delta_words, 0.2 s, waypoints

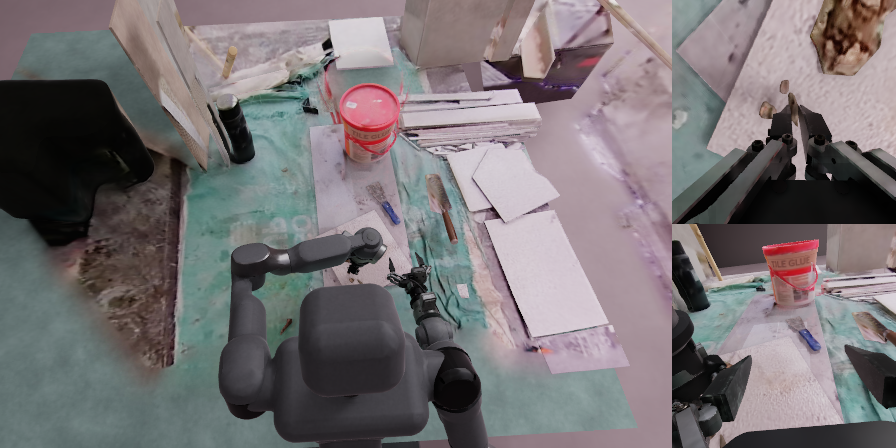R 204 1245 533, -19 28 94, 98 0 20, 88. L 46 1399 540, -12 99 8, 56 0 83, 9. Camera 1442, -1 88 47, 100 2 0

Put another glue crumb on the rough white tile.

L right 4 down 3 away 3 tipaway 0 close 9
